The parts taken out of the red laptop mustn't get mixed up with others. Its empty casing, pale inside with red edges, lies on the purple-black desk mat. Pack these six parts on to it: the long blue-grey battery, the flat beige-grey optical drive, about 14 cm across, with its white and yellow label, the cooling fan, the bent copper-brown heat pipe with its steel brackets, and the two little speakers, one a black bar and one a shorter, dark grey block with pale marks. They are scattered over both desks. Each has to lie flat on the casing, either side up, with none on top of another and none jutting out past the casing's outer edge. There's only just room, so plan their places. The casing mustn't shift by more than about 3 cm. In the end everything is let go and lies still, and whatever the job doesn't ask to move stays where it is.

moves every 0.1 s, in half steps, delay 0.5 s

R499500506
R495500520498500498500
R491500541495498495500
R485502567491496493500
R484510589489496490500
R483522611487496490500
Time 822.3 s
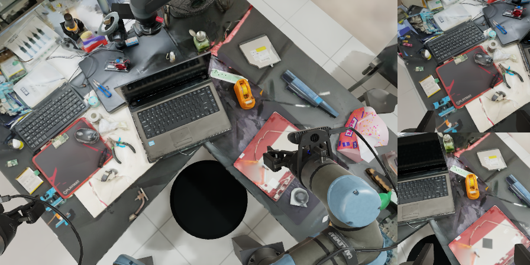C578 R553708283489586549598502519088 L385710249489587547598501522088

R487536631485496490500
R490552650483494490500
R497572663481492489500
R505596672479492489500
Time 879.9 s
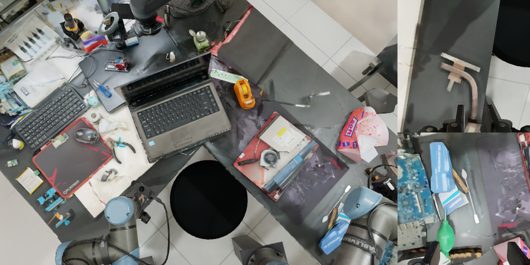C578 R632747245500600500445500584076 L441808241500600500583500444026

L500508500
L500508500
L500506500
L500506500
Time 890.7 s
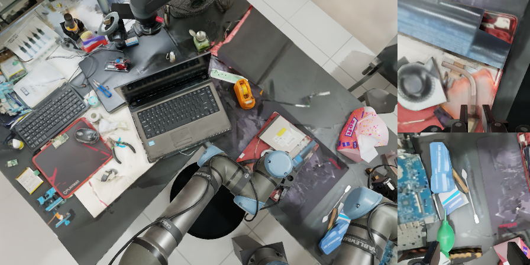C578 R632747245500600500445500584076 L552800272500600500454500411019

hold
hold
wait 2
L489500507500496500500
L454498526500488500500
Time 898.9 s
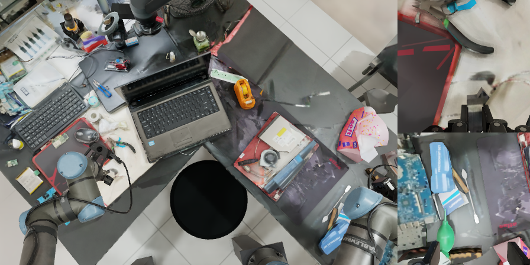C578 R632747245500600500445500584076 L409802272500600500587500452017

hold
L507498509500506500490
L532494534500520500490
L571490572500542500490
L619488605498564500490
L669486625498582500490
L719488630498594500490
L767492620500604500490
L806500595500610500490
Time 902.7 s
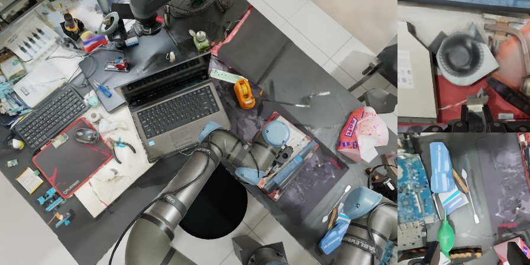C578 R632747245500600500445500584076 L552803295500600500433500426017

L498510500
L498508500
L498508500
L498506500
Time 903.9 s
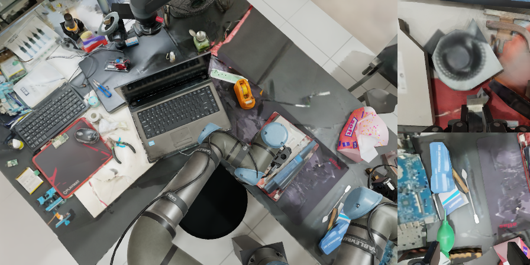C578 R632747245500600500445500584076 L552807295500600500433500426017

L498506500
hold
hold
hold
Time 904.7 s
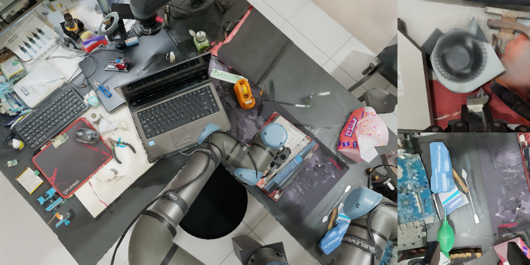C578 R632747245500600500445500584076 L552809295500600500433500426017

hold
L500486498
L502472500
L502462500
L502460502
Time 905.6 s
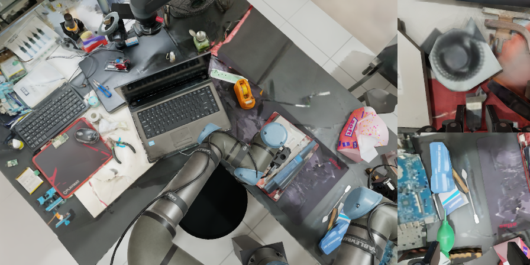C578 R632747245500600500445500584076 L552807295499600500433499426027

L502494500
L502494500
L502494500
L502494500
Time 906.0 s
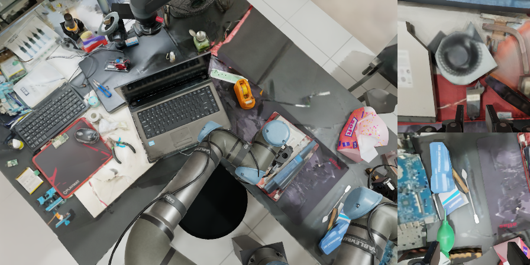C578 R632747245500600500445500584076 L552802295499600500433499426027

L500496500
hold
hold
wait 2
L510486503
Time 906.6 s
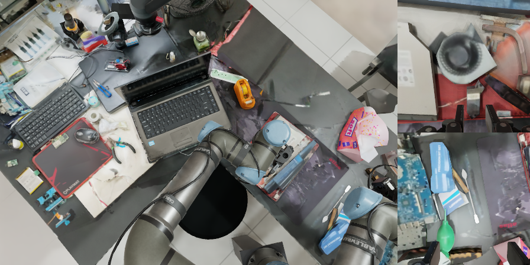C578 R632747245500600500445500584076 L552801295500600500433500426027

L534450504
L564400504
L581368497
L580356486
L567372479
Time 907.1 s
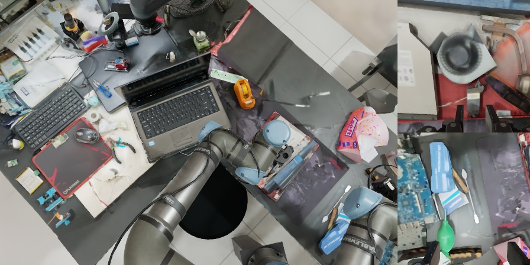C578 R632747245500600500445500584076 L552800295500600500433500426027

L543414479
L519462490
L503496496
L500506500
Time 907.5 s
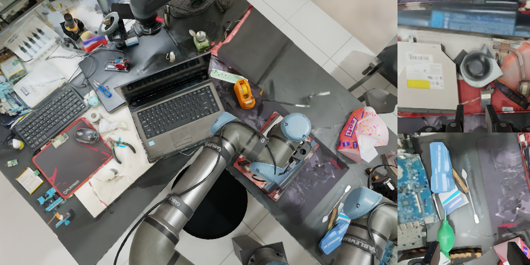C578 R632747245500600500445500584076 L563781295500600501433500426027

L500508500
L500504500
L500506500
L500504500
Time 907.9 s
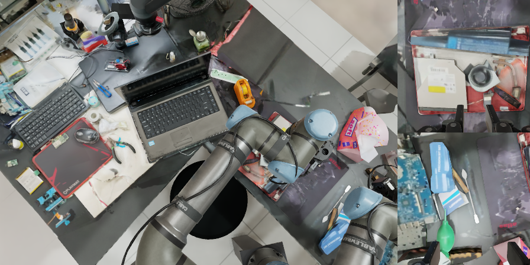C578 R632747245500600500445500584076 L570766292500600501433500426027

hold
hold
hold
hold
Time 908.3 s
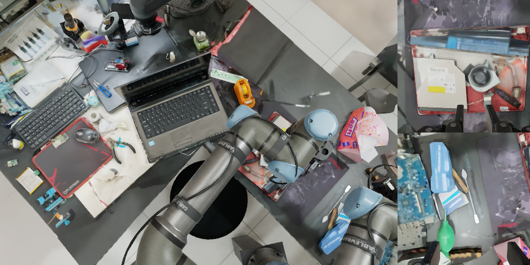C578 R632747245500600500445500584076 L570766292500600500433500426027

hold
hold
hold
hold
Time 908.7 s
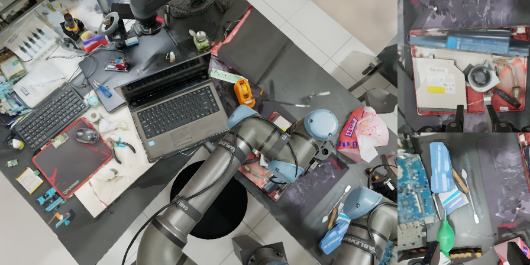C578 R632747245500600500445500584076 L570767292500600500433500426027

hold
hold
hold
hold
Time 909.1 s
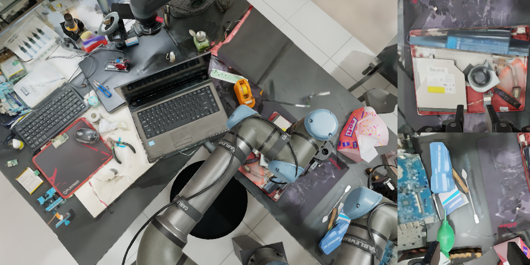C578 R632747245500600500445500584076 L570767292500600500433500426027

hold
hold
hold
hold
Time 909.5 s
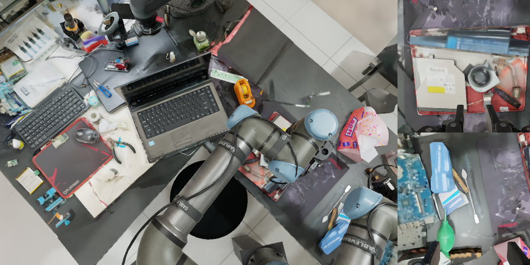C578 R632747245500600500445500584076 L570767292500600500433500426027

done
